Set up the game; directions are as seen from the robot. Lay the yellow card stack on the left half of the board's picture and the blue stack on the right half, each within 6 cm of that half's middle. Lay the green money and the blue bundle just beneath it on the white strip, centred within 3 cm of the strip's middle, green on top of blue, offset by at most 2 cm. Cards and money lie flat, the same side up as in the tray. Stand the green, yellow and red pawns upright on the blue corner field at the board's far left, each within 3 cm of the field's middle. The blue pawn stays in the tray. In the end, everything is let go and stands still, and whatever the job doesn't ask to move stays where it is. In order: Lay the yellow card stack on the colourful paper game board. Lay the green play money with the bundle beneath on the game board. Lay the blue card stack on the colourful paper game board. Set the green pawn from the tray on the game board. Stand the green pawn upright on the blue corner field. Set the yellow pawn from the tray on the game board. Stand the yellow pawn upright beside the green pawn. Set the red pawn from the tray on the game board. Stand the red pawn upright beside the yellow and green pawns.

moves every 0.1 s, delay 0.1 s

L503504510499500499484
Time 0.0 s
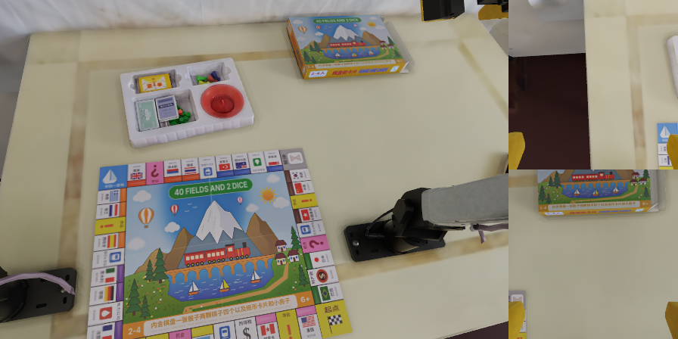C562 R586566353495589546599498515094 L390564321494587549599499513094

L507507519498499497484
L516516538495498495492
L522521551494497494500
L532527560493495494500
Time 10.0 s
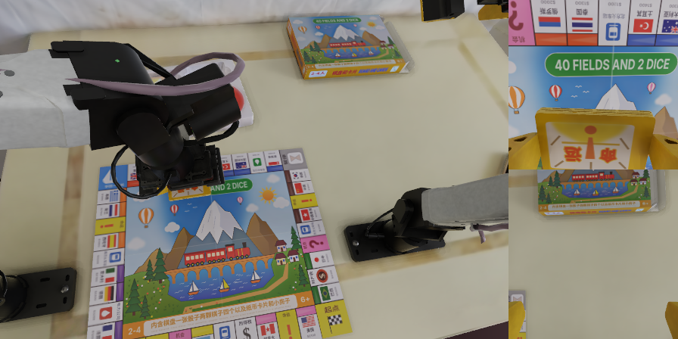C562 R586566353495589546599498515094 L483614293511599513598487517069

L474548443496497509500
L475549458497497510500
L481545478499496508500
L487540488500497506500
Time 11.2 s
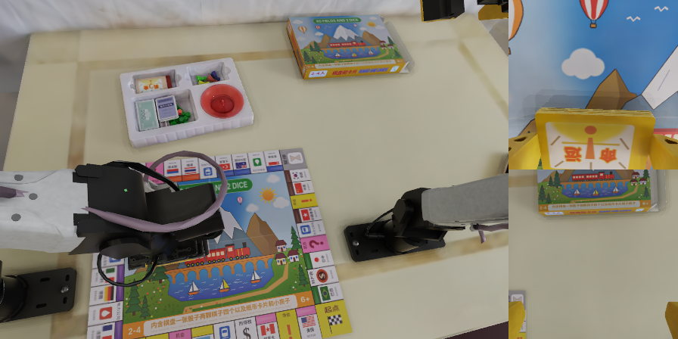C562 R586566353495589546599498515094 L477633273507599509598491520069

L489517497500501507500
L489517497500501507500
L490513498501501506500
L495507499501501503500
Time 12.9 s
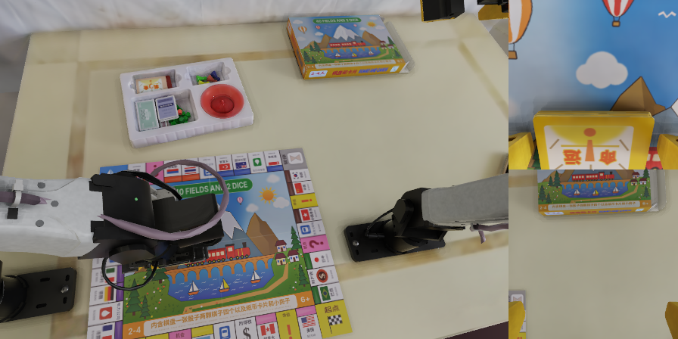C562 R586566353495589546599498515094 L474638272502600509598496519081

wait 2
L506482501502500493500
L512466503504500485500
L514459507505500483500
L513461511504499485500
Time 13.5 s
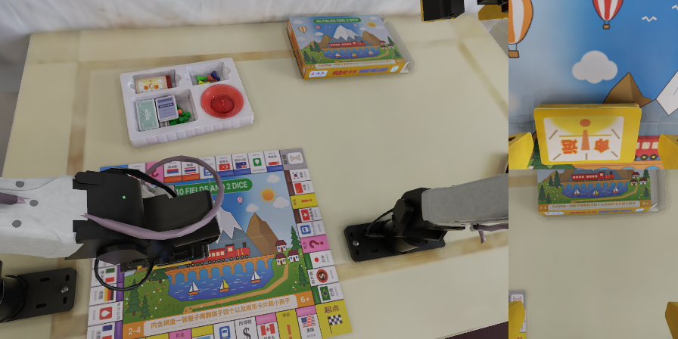C562 R586566353495589546599498515094 L475635273506599511598492519082

L508469527503499493500
L507468542502499496500
L506469563503499497500
L500477574502500499500
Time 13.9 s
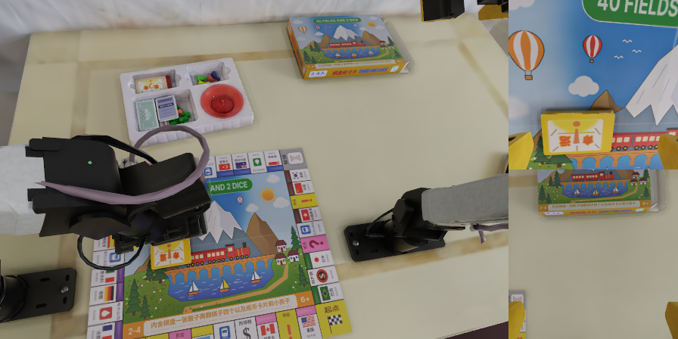C562 R586566353495589546599498515094 L475626279512598514596485522082

L489487579501502502500
L483491578500503502500
L476491576500505501460
L471491574500505500460
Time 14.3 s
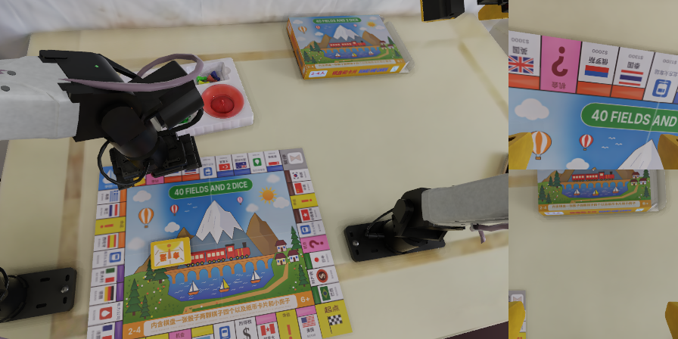C562 R586566353495589546599498515094 L470623306507598517595489530082

L465492570499505500471
L462494568499505499490
L462497559500505499495
L463499551500505498500
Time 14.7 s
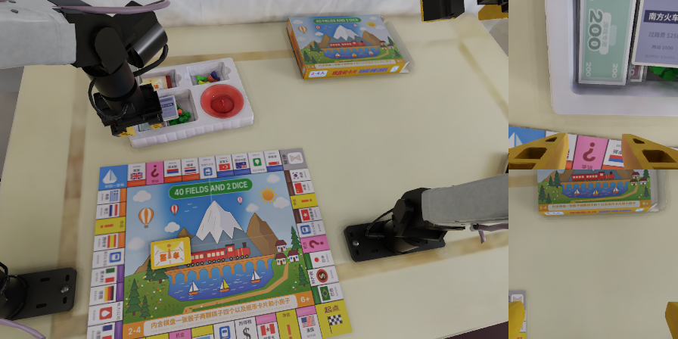C562 R586566353495589546599498515094 L456623329501599515594495533034

L474498536500505497500
L483497527501505497500
L496494517501505496500
L503492511502504496500
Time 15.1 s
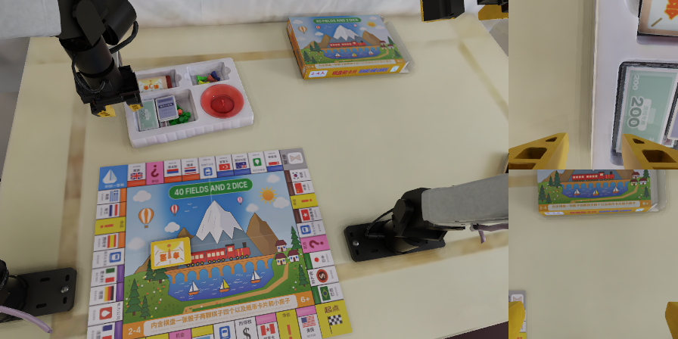C562 R586566353495589546599498515094 L442626342498599513594498533034

L505492509502503495500
L505492508502502495500
L505492507501501496500
L505492507501501496500
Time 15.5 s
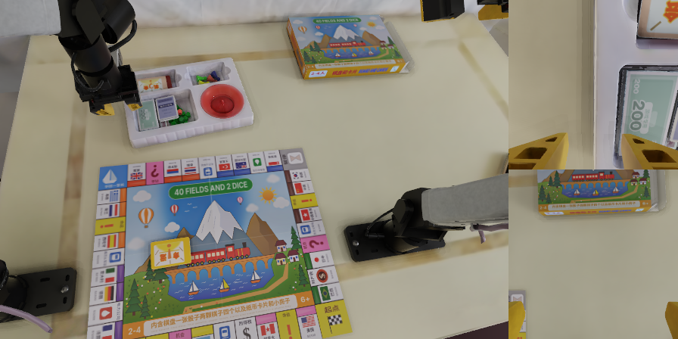C562 R586566353495589546599498515094 L442626343498599513595498530034

L504493506501501496500
L503496504
L502498501
hold
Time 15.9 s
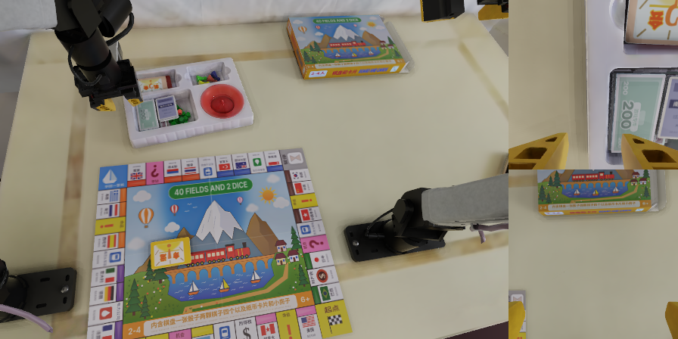C562 R586566353495589546599498515094 L443624344502599513595494530034

hold
hold
hold
L501507499498500501500
L502512497497500502500
